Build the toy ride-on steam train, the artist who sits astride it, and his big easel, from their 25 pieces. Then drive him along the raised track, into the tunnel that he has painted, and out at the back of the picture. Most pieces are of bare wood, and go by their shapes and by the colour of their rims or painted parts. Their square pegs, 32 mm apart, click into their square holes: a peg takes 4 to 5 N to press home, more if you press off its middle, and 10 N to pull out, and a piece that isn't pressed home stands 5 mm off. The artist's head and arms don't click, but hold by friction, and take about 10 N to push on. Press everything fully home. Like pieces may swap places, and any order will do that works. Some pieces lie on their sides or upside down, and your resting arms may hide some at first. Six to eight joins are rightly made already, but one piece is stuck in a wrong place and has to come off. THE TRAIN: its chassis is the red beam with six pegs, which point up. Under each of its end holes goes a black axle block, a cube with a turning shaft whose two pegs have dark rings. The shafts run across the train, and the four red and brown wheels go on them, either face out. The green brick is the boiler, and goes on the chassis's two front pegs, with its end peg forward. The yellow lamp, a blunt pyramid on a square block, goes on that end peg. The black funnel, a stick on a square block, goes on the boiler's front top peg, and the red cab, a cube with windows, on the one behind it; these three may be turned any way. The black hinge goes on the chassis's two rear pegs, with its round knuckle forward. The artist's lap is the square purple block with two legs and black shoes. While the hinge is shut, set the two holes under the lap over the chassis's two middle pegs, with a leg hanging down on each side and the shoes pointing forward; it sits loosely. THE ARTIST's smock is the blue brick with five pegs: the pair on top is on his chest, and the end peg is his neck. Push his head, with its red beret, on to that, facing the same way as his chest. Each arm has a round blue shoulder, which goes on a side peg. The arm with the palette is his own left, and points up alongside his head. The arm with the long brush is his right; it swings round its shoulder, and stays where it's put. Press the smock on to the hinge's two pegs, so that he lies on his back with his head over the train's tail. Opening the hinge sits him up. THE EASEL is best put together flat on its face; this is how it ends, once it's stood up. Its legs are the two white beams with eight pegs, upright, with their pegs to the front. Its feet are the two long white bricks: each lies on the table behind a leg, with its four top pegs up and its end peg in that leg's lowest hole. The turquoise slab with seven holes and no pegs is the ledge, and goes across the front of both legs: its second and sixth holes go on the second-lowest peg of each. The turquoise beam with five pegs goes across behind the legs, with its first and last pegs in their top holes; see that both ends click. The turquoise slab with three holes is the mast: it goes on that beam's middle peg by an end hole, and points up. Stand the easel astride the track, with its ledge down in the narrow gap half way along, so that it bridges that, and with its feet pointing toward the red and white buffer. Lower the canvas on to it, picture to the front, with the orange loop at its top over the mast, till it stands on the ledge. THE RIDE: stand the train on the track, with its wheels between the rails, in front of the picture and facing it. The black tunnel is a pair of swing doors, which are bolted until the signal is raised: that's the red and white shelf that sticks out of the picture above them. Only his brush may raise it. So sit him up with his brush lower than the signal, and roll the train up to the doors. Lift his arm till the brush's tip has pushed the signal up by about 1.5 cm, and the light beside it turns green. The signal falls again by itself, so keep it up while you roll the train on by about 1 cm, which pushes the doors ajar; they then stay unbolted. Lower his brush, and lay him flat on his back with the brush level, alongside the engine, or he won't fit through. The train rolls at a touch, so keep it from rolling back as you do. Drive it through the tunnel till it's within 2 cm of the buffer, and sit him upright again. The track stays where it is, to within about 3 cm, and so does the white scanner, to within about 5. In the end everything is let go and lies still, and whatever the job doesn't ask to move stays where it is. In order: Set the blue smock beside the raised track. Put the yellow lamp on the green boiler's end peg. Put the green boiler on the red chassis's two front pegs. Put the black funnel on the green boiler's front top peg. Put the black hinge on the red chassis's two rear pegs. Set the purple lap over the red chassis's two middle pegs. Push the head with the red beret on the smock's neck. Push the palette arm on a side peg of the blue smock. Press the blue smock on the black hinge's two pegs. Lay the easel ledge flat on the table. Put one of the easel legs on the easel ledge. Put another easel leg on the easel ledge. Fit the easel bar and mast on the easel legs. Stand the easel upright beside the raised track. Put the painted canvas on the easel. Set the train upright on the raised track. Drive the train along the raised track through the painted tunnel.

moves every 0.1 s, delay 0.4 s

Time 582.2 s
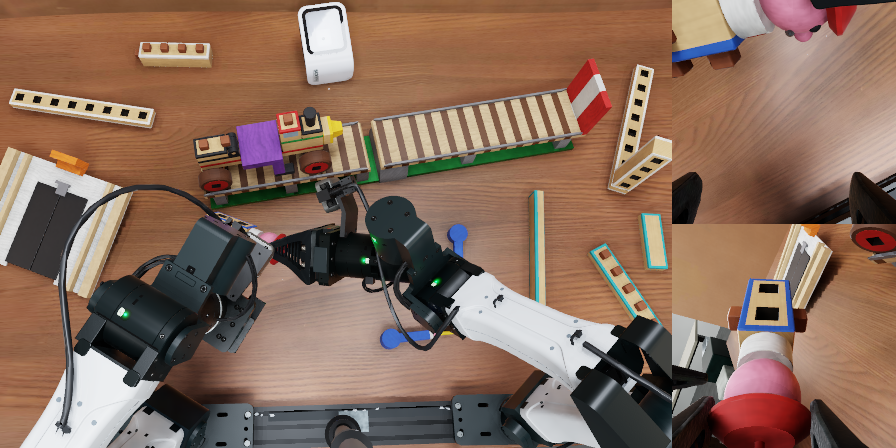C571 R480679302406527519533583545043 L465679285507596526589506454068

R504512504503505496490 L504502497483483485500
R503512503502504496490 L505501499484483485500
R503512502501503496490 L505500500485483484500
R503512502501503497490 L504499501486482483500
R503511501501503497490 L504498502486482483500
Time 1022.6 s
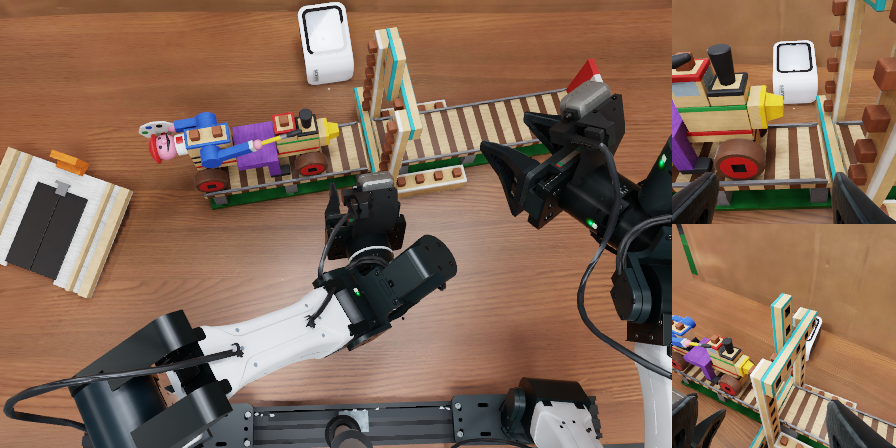C571 R545632321440530574579508561058 L504681325480529593598506519052

L462512491488502511500
L455513491486501512500
L469510493490502508500
L470513493488503508519
L465518491484503511519
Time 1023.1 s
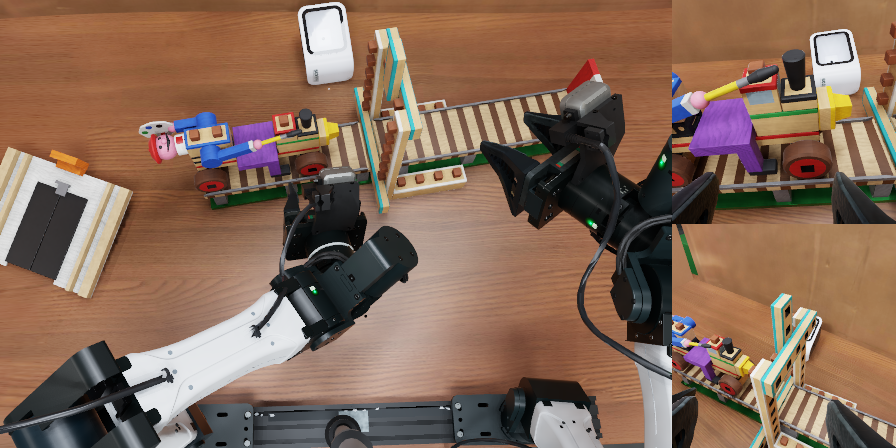C571 R545632321440530574579508561058 L488679323473537589596520520052

L462518490483502511510
L463517489482503509500
L462519488480504509500
L469518489482504507500
L471519488481505506500
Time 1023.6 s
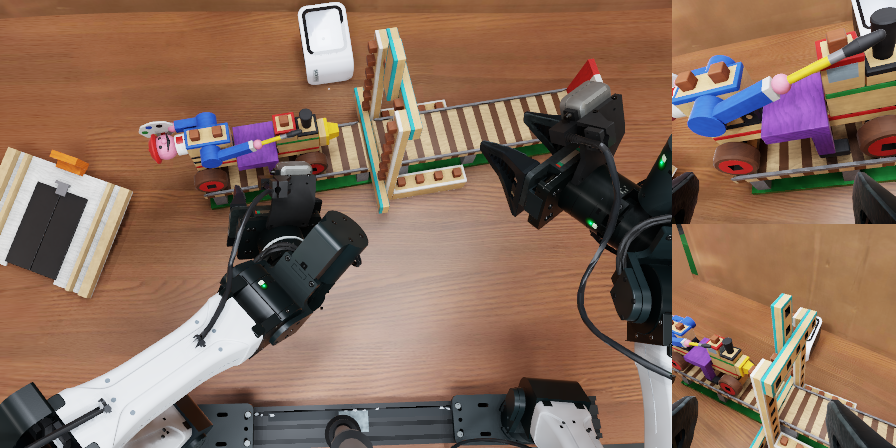C571 R545632321440530574579508561058 L472679322468547582593533518071

L468520486478506506500
L476515489482505504500
L478512489481507501500
L475510489478507499500
L470504489477508496500
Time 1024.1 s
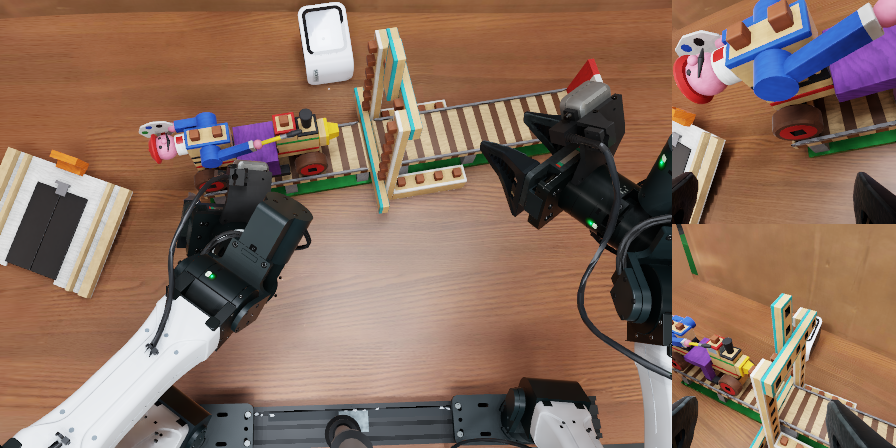C571 R545632321440530574579508561058 L456682318462562569589545509072

L474500491478510492500
L477498494479513488500
L479497497480515484500
L479497506484516481500
L479497514489517479500
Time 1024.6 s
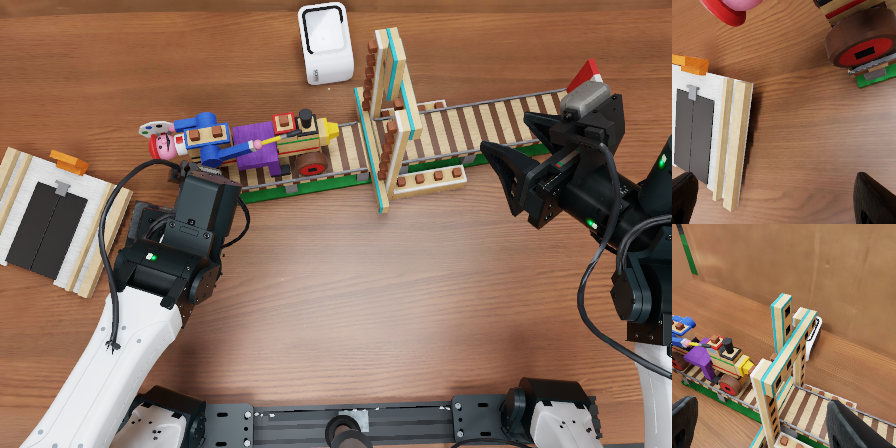C571 R545632321440530574579508561058 L440685311462580547589546494072

L487498516493516481500
L487499520498515483500
L485500524501513484500
L478500527502511484500
L487502521502510487500
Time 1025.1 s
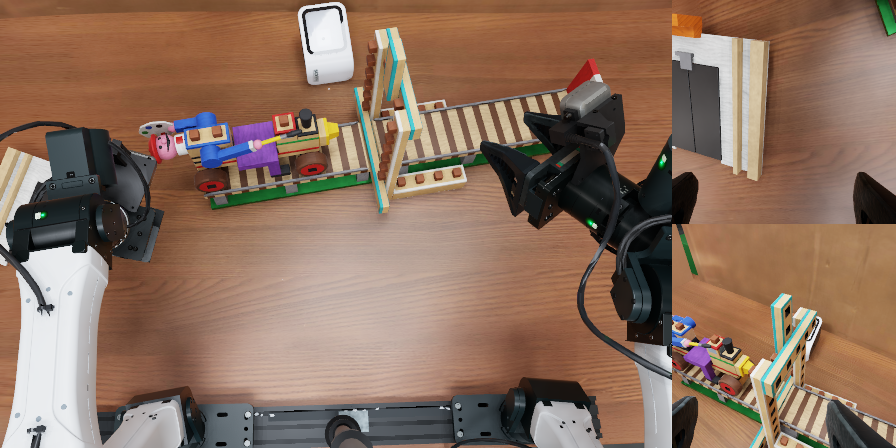C571 R545632321440530574579508561058 L424681312481593531595525481072

L486505522504509489500
L483506524505508490500
L475508528505506489500
L482509523504505491500
L483512524505505492500
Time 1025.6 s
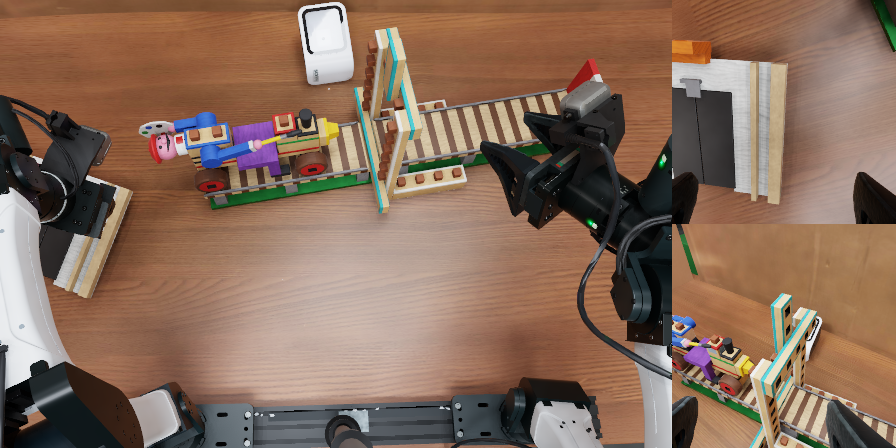C571 R545632321440530574579508561058 L414681319498595533596511473072

L481514527506505493500
L474517531506504493500
L482516523504503494500
L484519523505503494500
L483520526505503495500
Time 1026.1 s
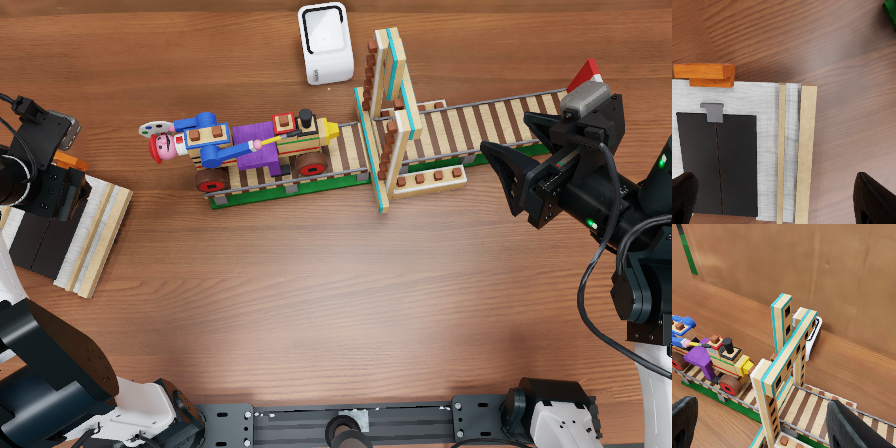C571 R545632321440530574579508561058 L402683327506593536595506470072

L480524527505502495500
L484524522503502495500
L493522518503502495500
L498519518503502496500
L501519516503502496500
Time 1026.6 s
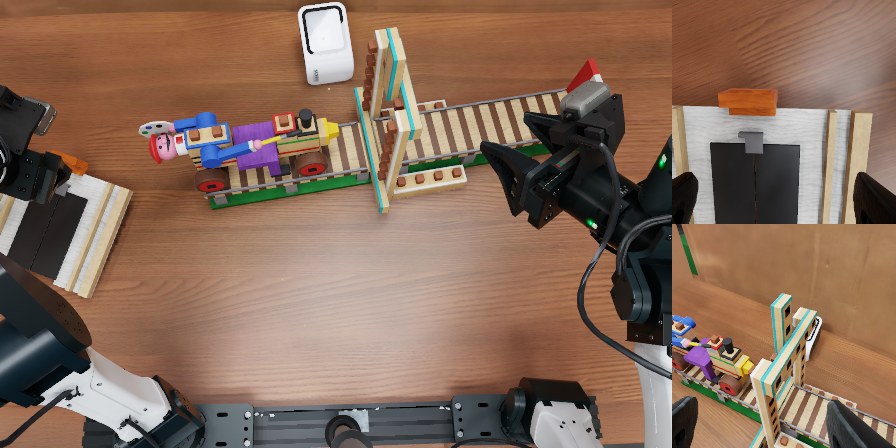C571 R545632321440530574579508561058 L392691336509591540595504469072

L503519514502502496500
L505517512502502496500
L506516511501501496500
L506517510501501496500
L506518510501501495500
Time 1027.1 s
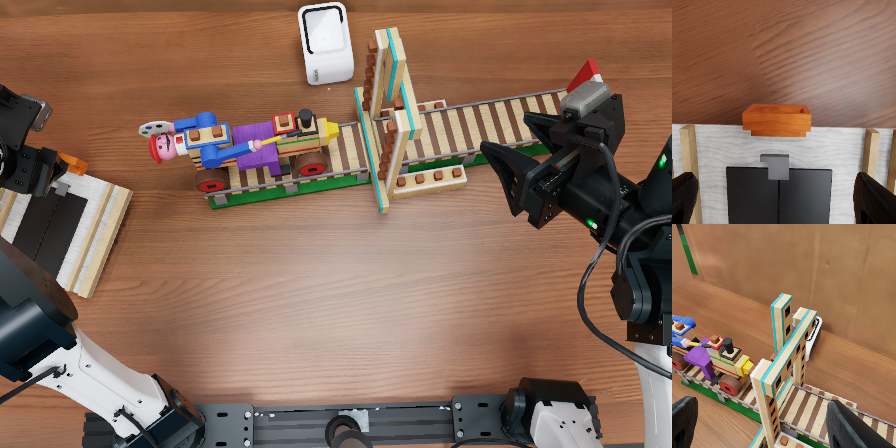C571 R545632321440530574579508561058 L389697340510591541595503469072

L507519509500501495500
L508518508500501495500
L509515507500501495500
L509512507500501495500
L509512506500501495500
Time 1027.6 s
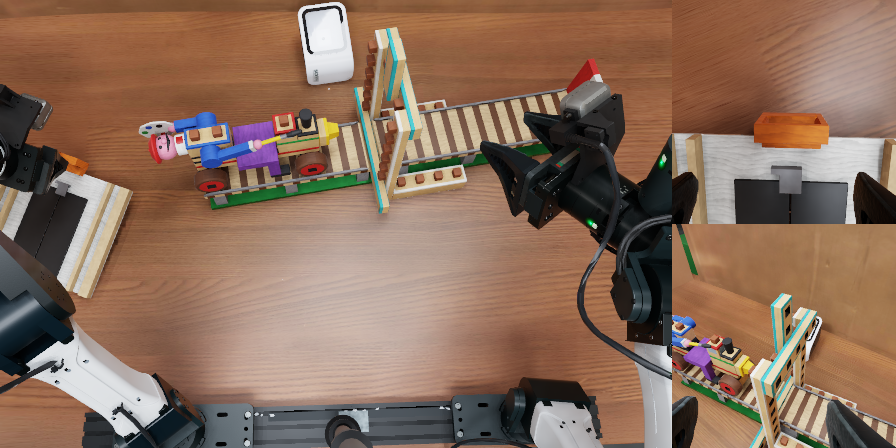C571 R545632321440530574579508561058 L387699342510590542595504469072

L509511506500501495500
L510511506501501495500
L509510506501501495500
L510511506500501495500
L510511505500501495500
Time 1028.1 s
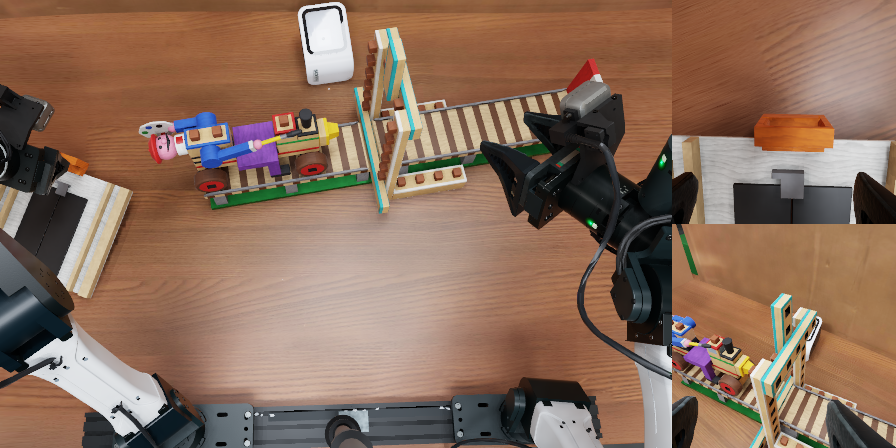C571 R545632321440530574579508561058 L387700342510590542595504469072

L510511505500501495500
L510511505500501495500
L510511505500501495500
L510511505500501495500
L509510505500501496500
L507507503500501497500
L504504501
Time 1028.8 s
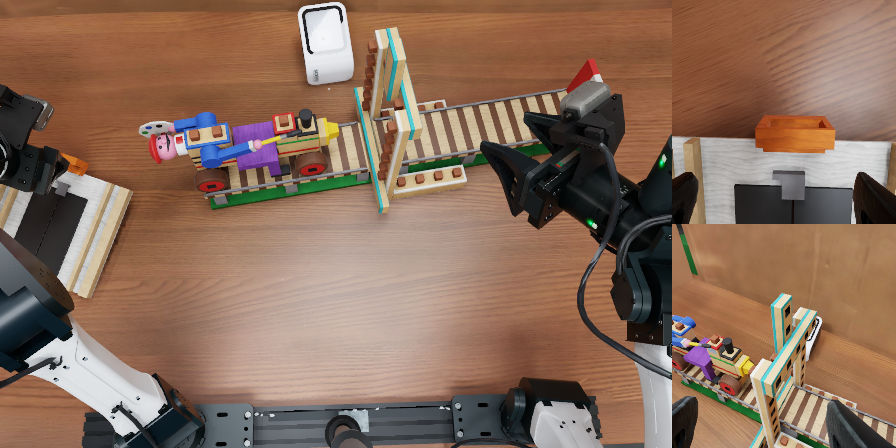C571 R545632321440530574579508561058 L387700342510590542595504469072

L502503500
L502503499
L502503499
L501504499
L502504499
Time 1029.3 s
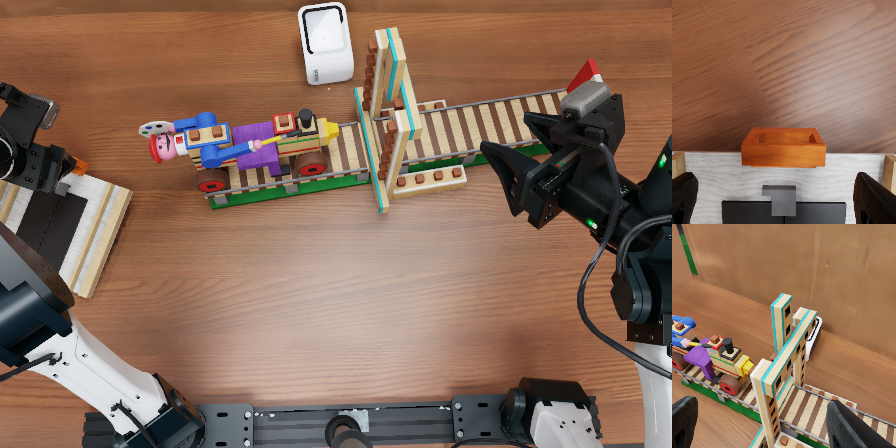C571 R545632321440530574579508561058 L389702344513590542595501468072

L502504499
L502504499
L502504499
L502504499
L502504499
L504511503
L506516506
L509521506
L509517501497501498500
L506515500497500498500
L504513500
L503513501
L504514500
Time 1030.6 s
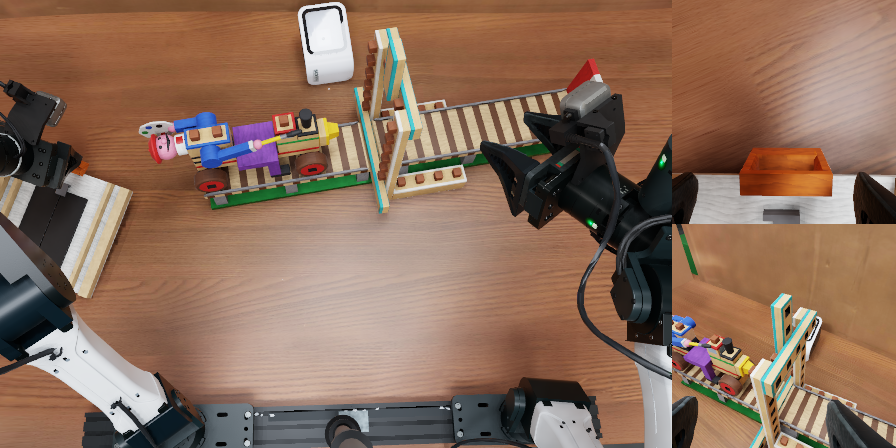C571 R545632321440530574579508561058 L390706347513589543594502467072

L504514500
L504514499
L504513499
L503511497
L502509496
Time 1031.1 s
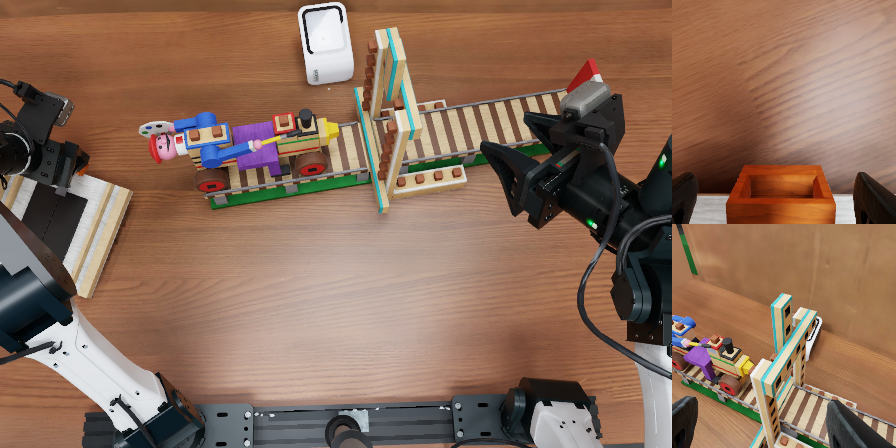C571 R545632321440530574579508561058 L391709349514589544594501467072

L502507495
L502507495
L502507495
L501506496
L501506496
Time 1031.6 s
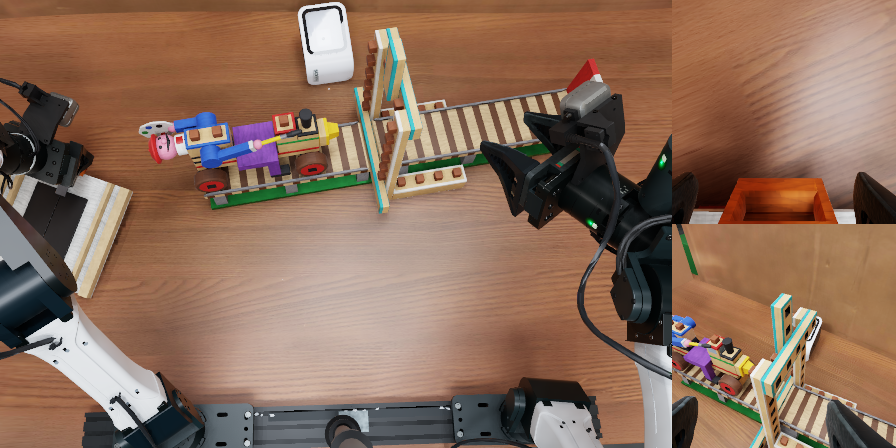C571 R545632321440530574579508561058 L391711350514589543594501467072

L501505496
L501504497
L501504497
L501504497
L501504497
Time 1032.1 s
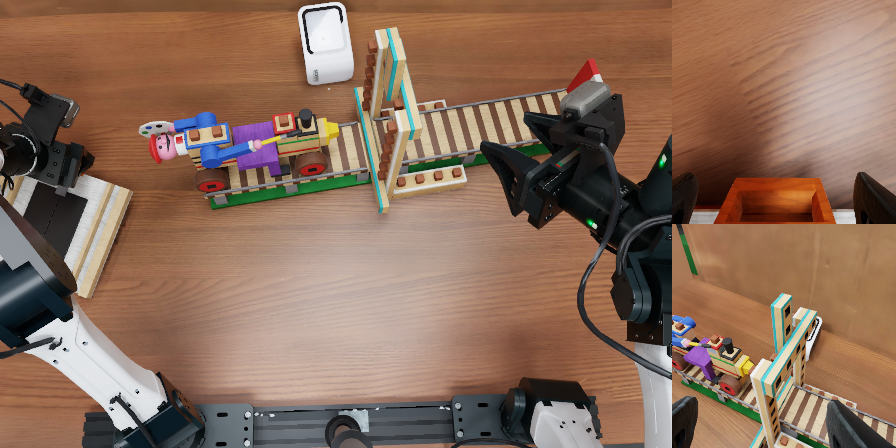C571 R545632321440530574579508561058 L392711349515589543595500467072

L500504497
L500504497
L500504497
L501504497
L501504497
L500503497
L500503498
L500503498
L500503498
L500503498
L500503498
L500503498
L500502498
L500502498499500501460
L499501498499500501460
L499501499500500501460
L499501499500500501460
L499501499499500501460
L500501499499500501460
L499500499
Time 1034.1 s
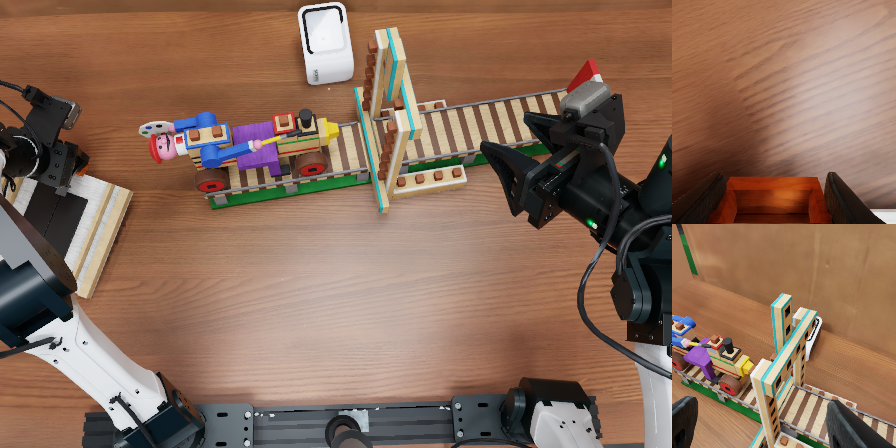C571 R545632321440530574579508561058 L392712349515589542595500467046

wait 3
L499486499
L499471498
L497455500503500503490
L494441506510500506490
L491429508514500508490
L491429509515500508490
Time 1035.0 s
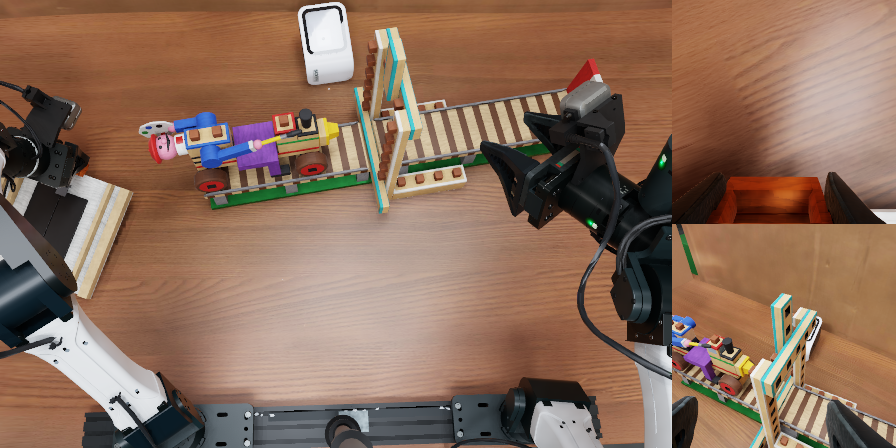C571 R545632321440530574579508561058 L393712347516591539595497468046

L491426507515500509490
L493427505515500508490
L494423503516500508490
L494430504515500507490
L495428502515500508490
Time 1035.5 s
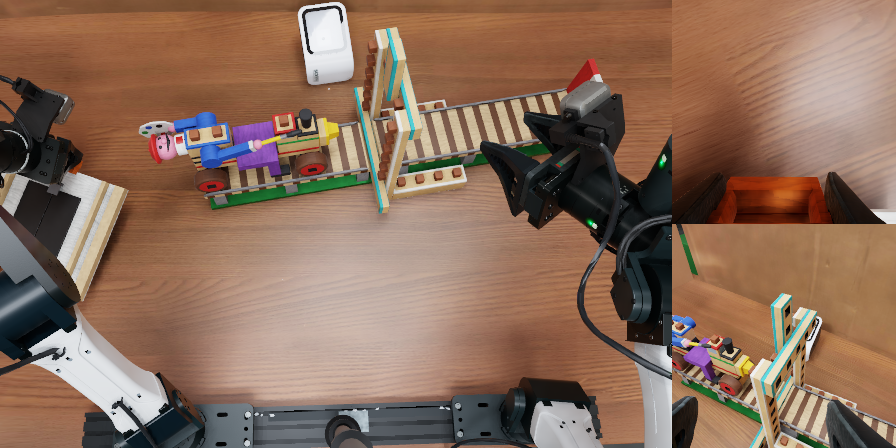C571 R545632321440530574579508561058 L393701347513590542595501468046

L497427498515500507490
L498423495516501508490
L497429497515501508490
L499428494515501508490
L502428491515501508490
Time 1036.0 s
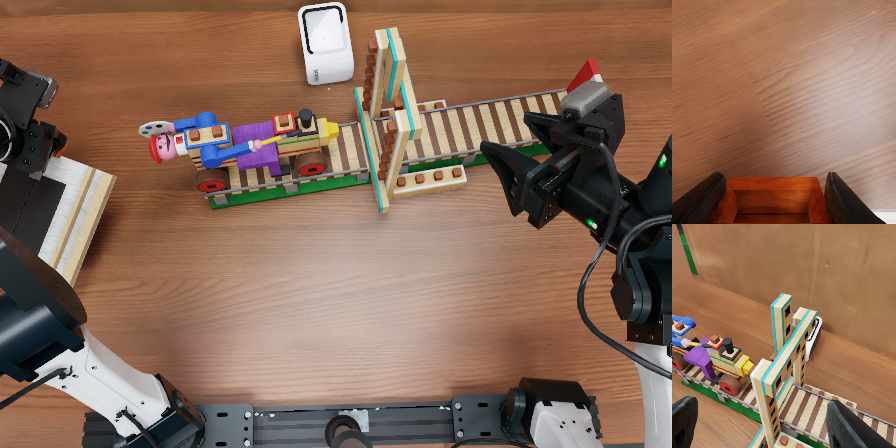C571 R545632321440530574579508561058 L393687346509587549594508468046

L504425488516501509490
L502431491515501508490
L505431488515502509490
L508432486514502509490
L511429482514503509490
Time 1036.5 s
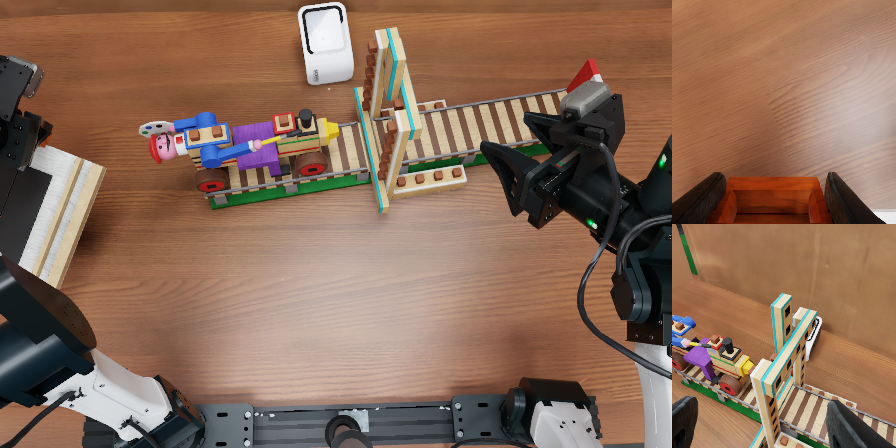C571 R545632321440530574579508561058 L395672344504583556594516469046

L509435486514502509490
L511435485514503509490
L514436482514503509490
L518433479514504510490
L516438482514504509490
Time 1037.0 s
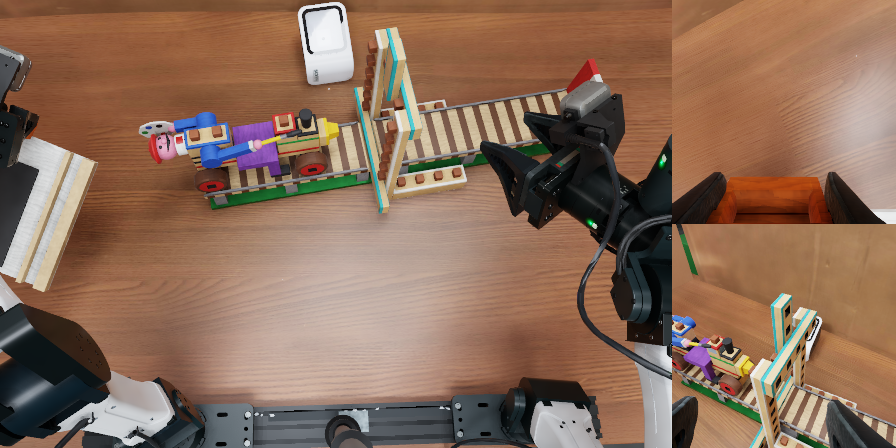C571 R545632321440530574579508561058 L398657339500578563592524470046

L519439480514504510490
L522442478513504510490
L525441473512504510490
L522447478512504509490
L523448477512505510490
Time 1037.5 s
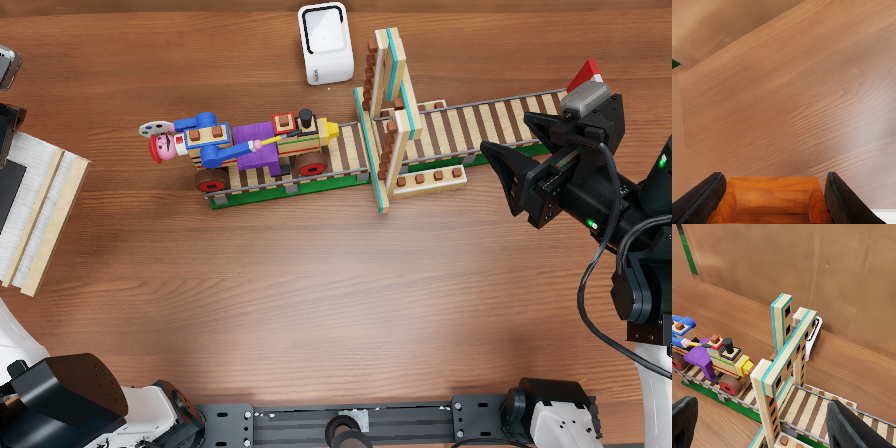C571 R545632321440530574579508561058 L402645334496573569590532471046

L526451474511505511490
L531449470511506511490
L525452475511505511490
L525455472511504511490
L527460470510505511490
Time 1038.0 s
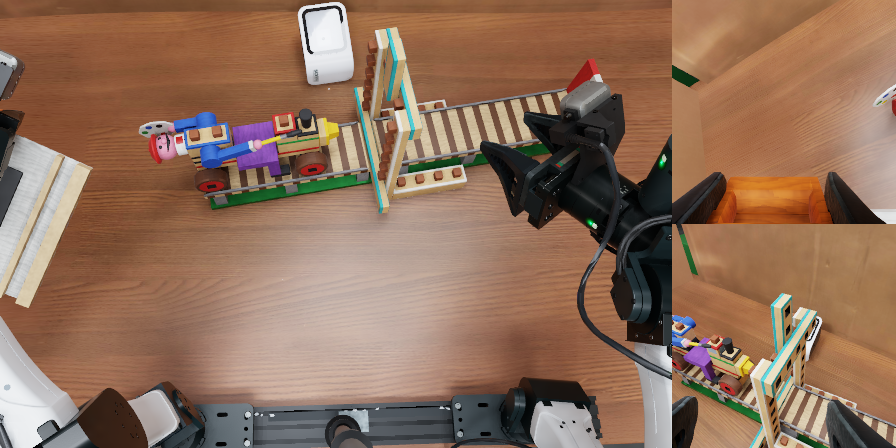C571 R545632321440530574579508561058 L410634326495569572587538470046

L531462465509505512490
L524465470509504511490
L524470468508504511490
L525475466507505512490
L530476462507506513490
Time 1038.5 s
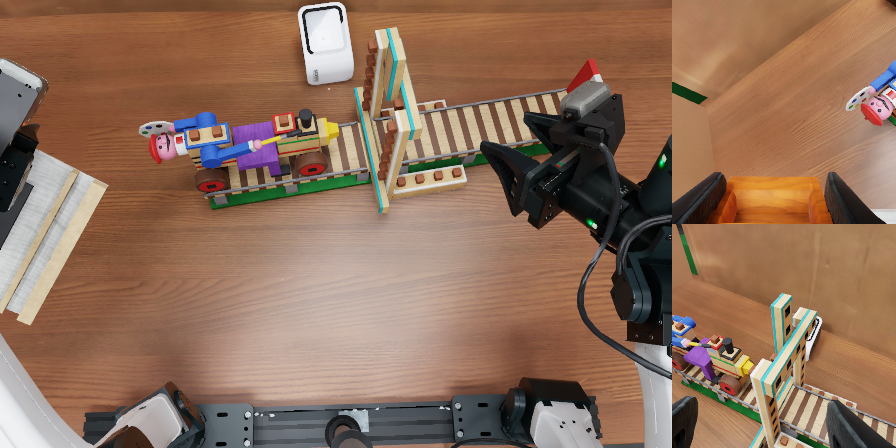C571 R545632321440530574579508561058 L421625317495564577582546467046

L523478467506505511490
R497503504503496498500 L521488466504506511490
R493506508506493496500 L520497467502507512490
R490510512507489493500 L525500463502509513490
R492514508504491494500 L519499468502506511490
